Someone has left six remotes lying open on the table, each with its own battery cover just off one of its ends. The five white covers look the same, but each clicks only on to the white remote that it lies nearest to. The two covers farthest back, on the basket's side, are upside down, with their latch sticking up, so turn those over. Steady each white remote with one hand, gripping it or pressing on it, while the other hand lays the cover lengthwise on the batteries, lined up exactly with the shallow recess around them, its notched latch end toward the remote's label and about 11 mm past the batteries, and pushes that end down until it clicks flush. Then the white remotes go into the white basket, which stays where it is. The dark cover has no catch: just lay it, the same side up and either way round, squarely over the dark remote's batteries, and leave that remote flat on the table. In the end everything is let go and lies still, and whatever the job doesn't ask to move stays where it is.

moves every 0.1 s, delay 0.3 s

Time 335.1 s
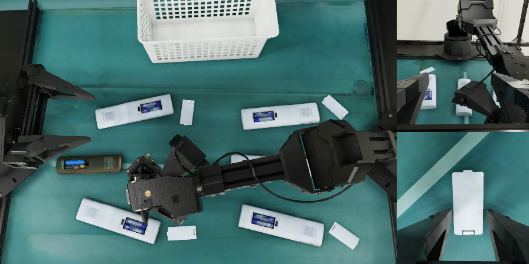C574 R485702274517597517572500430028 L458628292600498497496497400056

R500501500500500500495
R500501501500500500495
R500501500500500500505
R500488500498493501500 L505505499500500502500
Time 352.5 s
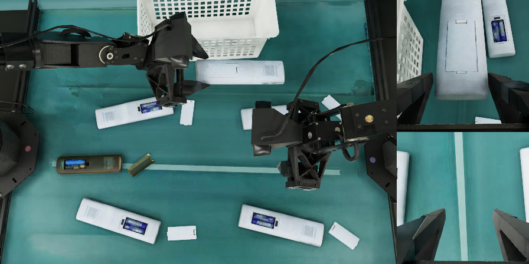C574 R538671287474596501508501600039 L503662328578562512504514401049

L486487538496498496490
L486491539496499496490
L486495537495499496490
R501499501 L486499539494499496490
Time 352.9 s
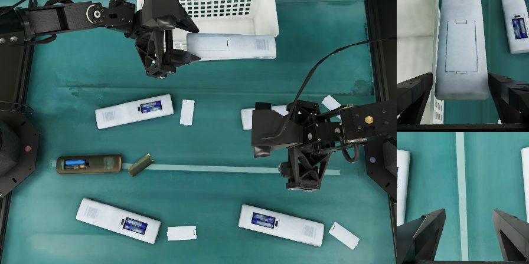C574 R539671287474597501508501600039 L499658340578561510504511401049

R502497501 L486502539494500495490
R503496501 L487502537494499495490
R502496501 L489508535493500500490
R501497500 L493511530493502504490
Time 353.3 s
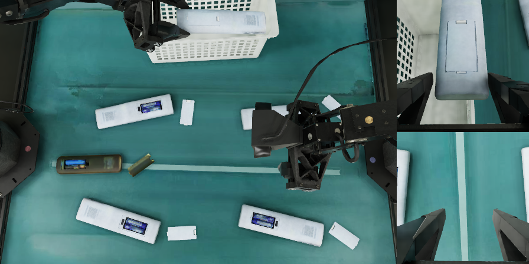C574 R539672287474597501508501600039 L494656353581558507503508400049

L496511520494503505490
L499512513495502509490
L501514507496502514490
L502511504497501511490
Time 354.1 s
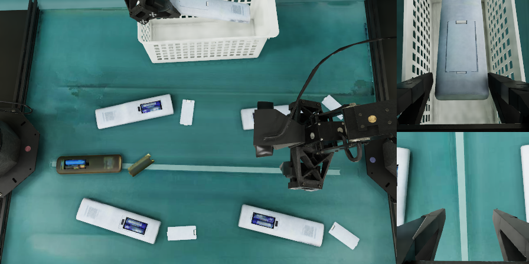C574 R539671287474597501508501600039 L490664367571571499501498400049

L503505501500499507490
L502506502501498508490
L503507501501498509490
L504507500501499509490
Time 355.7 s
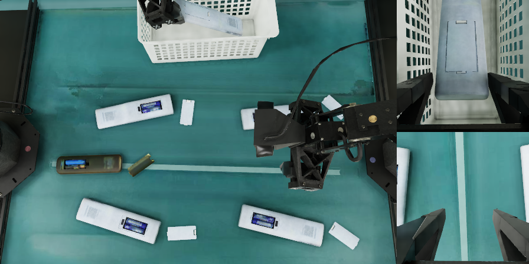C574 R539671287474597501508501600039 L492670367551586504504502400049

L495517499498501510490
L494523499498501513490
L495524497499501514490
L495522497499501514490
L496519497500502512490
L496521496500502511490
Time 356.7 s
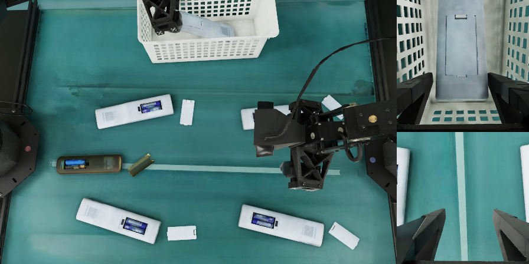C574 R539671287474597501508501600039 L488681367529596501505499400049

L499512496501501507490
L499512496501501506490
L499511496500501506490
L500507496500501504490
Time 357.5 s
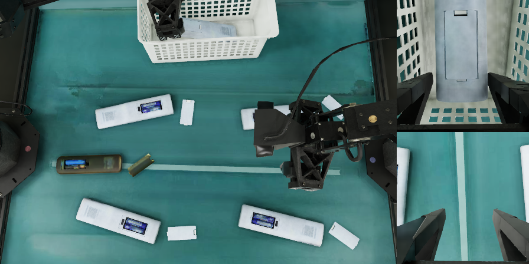C574 R539671287474597501508501600039 L487686367518598501506500400049

L502502496
L502501497
L501500497
L500500498
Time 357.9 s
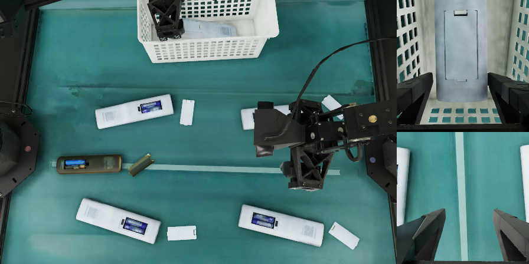C574 R539671287474597501508501600039 L487687367517599501506500400049

hold
L497499504
L496499505
L497499504
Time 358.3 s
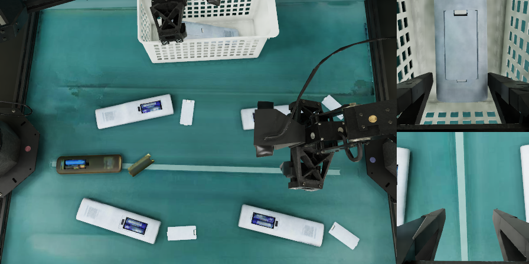C574 R539671287474597501508501600039 L488687365516599501504500400049

L497499503
L498499502
hold
hold
hold
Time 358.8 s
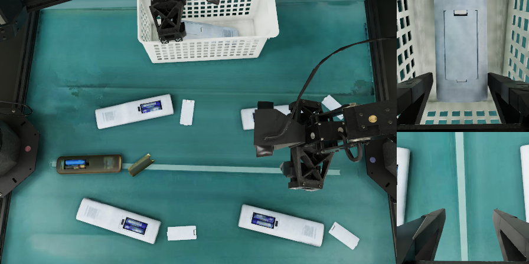C574 R539671287474597501508501600039 L488687366516599501505500400049

L500499499500500500514
L500499499500500500508
L500499499500500500506
hold
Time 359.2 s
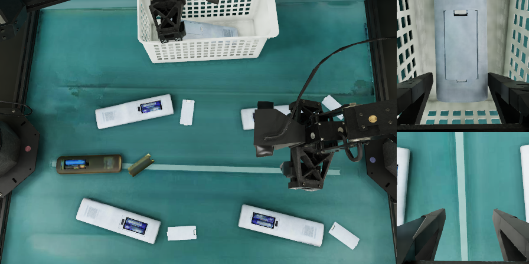C574 R539671287474597501508501600039 L487687366516599501505500400049

hold
hold
hold
hold
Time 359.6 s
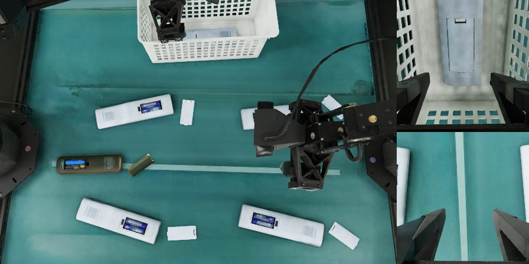C574 R539671287474597501508501600039 L487687366516599501505500400055

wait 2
R508505507500502500500 L500485500502502499500
R515507513500504501500 L500469501504504497500
R516509515500505500500 L501466501504505497500
R520511518500507501500 L502468502508509495500
R524513521501508501500 L503471503512513492500
R527514524501510502500 L503471502515515491500
R528515525500511502500 L503473500516516491500
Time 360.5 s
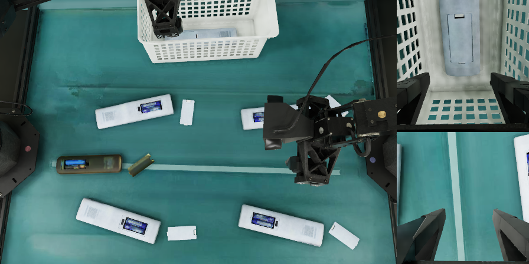C574 R543672290473596502511501599039 L487680366518598503500503400055

R528516525500511502500 L504475499517516492500
R528517525500512502500 L504476498517516492500
R528516524500513502500 L504479496516516493500
R528516524500513502500 L504481494516516494500
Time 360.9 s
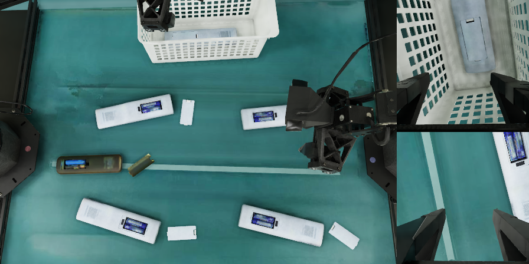C574 R552675297470595506522501598039 L487670367530594515484521404055

R528517523501514502500 L505484492516516495492
R528517523501515502500 L506486490516517496492
R528517521501515502500 L507490487516517497500
R526516521501515502500 L506493485516517497500
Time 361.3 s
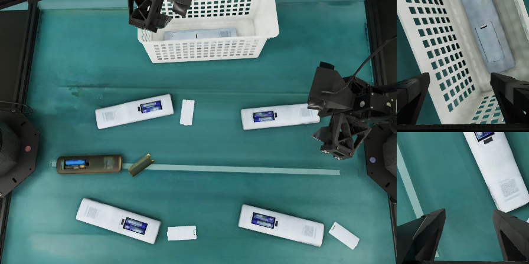C574 R561679305466594511536502593039 L488663366542587526468541415054

R526516520500515502500 L507495482515518498500
R525515519500515501500 L508497481515518498500
R524516519500515500500 L508501479515517499500
R523516516500514499500 L508502478514517499500
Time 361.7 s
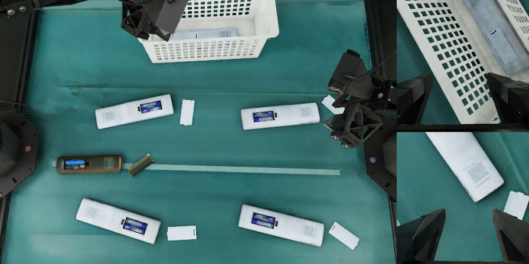C574 R570683312464592519551503586039 L489658361551579533453558433048

R517513511500510499500 L506503484509512499500
R514514508498508497500 L506503487508510499500
R512516506497507495500 L505504488508509499500
R513517506496507494500 L506504487508509500500
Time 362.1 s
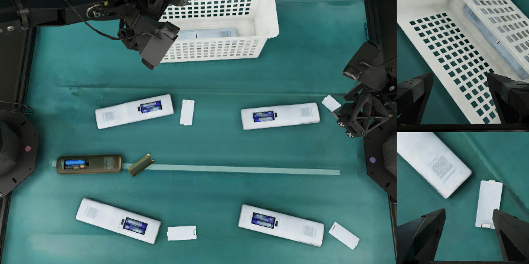C574 R576686318465591525564503577039 L490657355559573535443568454048

R511516504497506495500 L505504488506508500500
R509515502496504495500 L505504490505507500500
R507515499496502494500 L505504491505506500500
R506514499496501494500 L504504490505506500500
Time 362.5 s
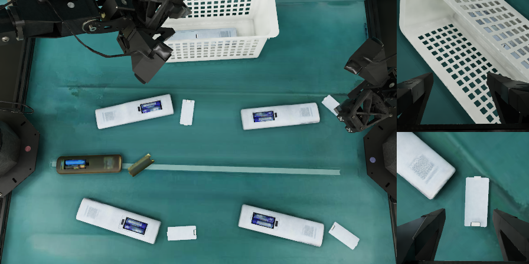C574 R580690321470592526571503570039 L491658350564568535439573469048

R504513499496501494500 L504504490505507500500
R504513499496501494500 L505504490505507500500
R503509500497500496500 L504505494502504500500
R501505501 L503504496
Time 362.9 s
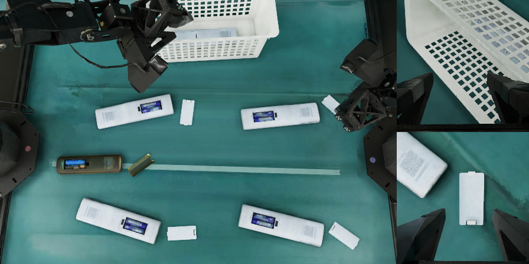C574 R581693321475594524572502569039 L492658347567566534437575479048

R500502501 L503504498
R501502501 L502504499
R502503501 L502505498
R502503501 L503504499
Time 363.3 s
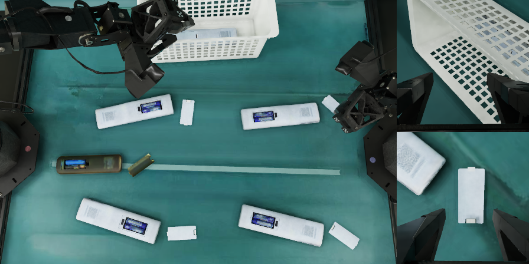C574 R582695320478595522572501569039 L493658346569565534436576485048

R501502501 L502504499
L502504499
L501504499
L501504500
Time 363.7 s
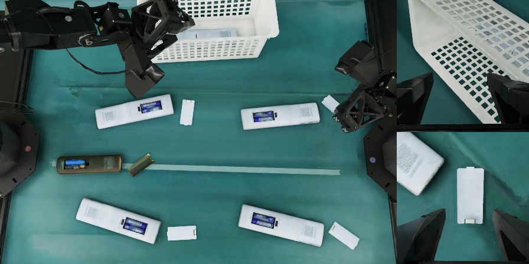C574 R582696320478595521573501569039 L493657345569564533437576485048

L501503500
hold
hold
hold
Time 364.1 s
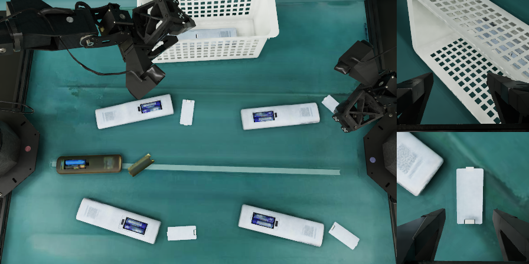C574 R582696320479595521573501569039 L493658345569565533436576485048

hold
R501502499
R503505498500500499500
R503505498
R505508496
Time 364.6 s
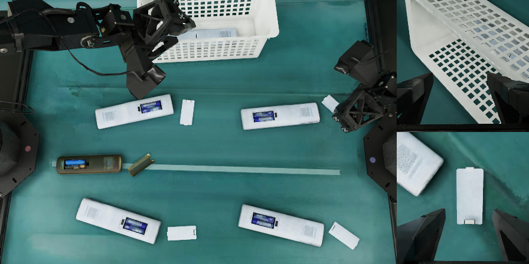C574 R582696321478595521573501569039 L493659345569565533436575484048

R506510496500501498500
R505512495
R504512495
R503511496
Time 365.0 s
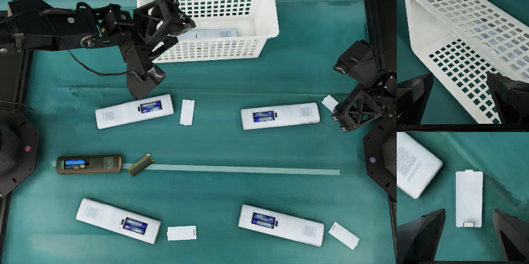C574 R582696321478595522573501569039 L493659345568565533436575484048

R503511496
R504510495498499497500
R506509494498499497500
R506508494497500497500
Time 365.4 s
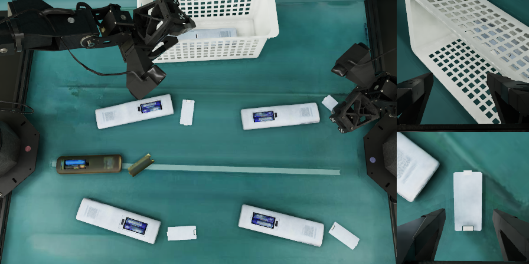C574 R582699321479595523573500568039 L493659345568565533436575484048

R506507494497500497500
R507507494497500497500
R506507494498499497500
R507507495498500497500
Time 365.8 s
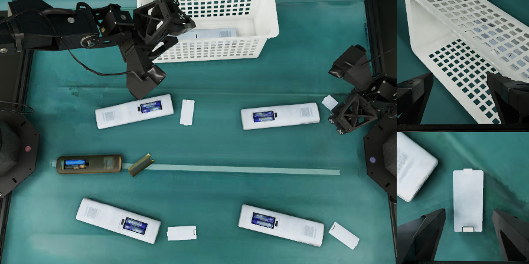C574 R582701321481596521573500568039 L493659345568565533436575484048

R507507494498500497500
R500500500500500500500
hold
hold
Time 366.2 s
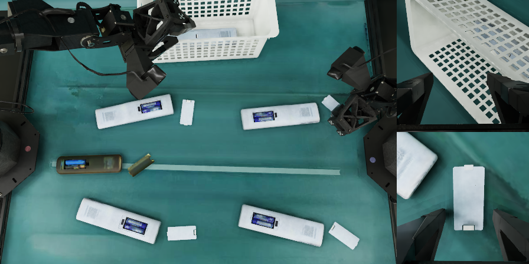C574 R583702320483597519573499569039 L493659345568565533436575484048

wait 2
R501501499500500499495
R502502499500500499495
R502502499499500499490
R501501499499500500490
R501501499499500499490
R502501499500500499490
R502501499500500499490
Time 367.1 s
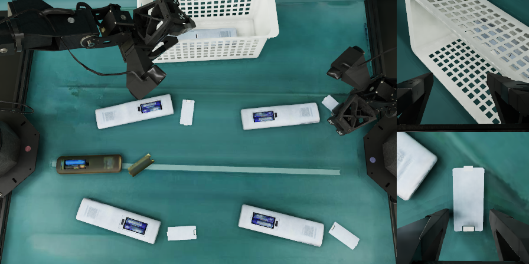C574 R583702320483597519573499568031 L493659345568565533436575484048

R501501499500500499495
R502501499500500500495
R501501498500499500495
R501501498500499500505
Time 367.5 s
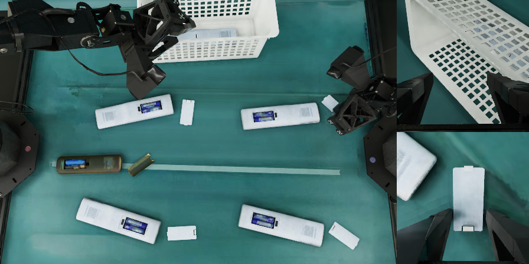C574 R583702320483597519573499568027 L493659345568565533436575484048

R500492497500498501500 L503501493506506499500
R497483496501497502500 L507502485512512499500
R492478496503495504500 L508504478516516499500
R487476496504492506500 L507505476517518500500
R484475496505490507500 L507504477517518499500
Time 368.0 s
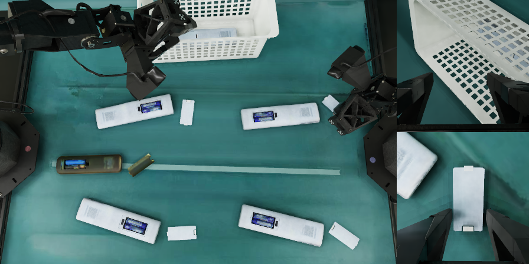C574 R583702320483597519573499569027 L494658345570564533437576486048

R482474496505490507500 L506504478517517499500
R480472495504490507500 L506505477517516499500
R480472495504490506500 L507506477517516498500
R479472494503490505500 L507506477516515498500
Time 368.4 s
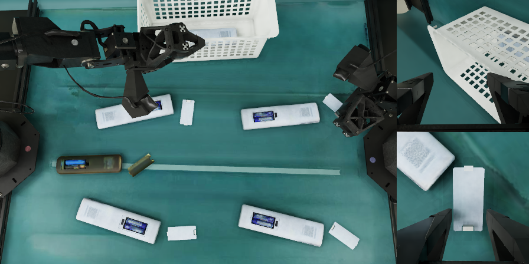C574 R581695319477595521568500574027 L498659337577556530438577515048

R478473493503489504500 L506508476516514498500
R477475493502488502500 L506509477516514498500
R476476492501488501500 L506509476516515497500
R475478491500489499500 L506508476517515497500
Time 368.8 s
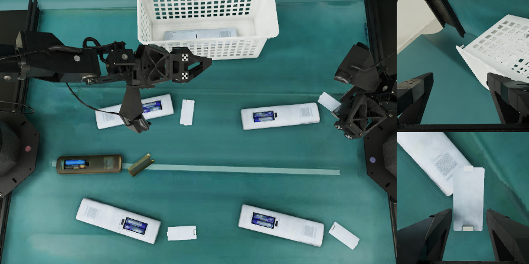C574 R575686317469592522557500582027 L501658328586546524449572547048

R474480490499489498500 L506508476518515497500
R472482490499488498500 L507508476518514496500
R472483490499488497500 L507508476518514496500
R472483489499489497500 L508508476518514495500
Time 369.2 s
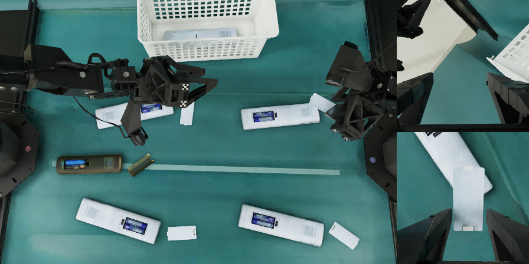C574 R567679314467593518546499589027 L505659320592537517462562569048

R472483488499489498500 L508508477518513495500
R472483488499490498500 L510508480519512494500
R472482488499490498500 L512508481519512493500
R472482488499490498500 L517505485519511491500
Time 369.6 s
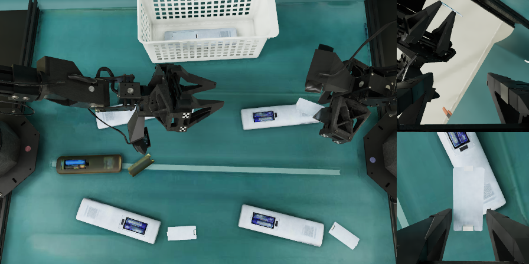C574 R559675311470595513533498594027 L509660312596527508480547586048

R472482488499490499500 L520503488519510490500
R480486492500494501500 L513501493513506493500
R482486493500495501500 L512501495511504494500
R481486493500495501500 L513499497511504493500
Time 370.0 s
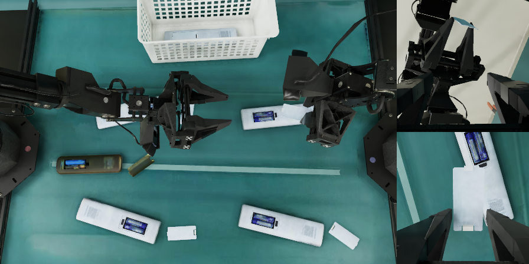C574 R551671307474596508522498597027 L514663306599517500496527596048

R481486492500494500500 L514500497511504493500
R486488494499496501500 L508500497507503495500
R488489494499496502500 L506499499506502496500
R488489495500496502500 L506499500506502496500
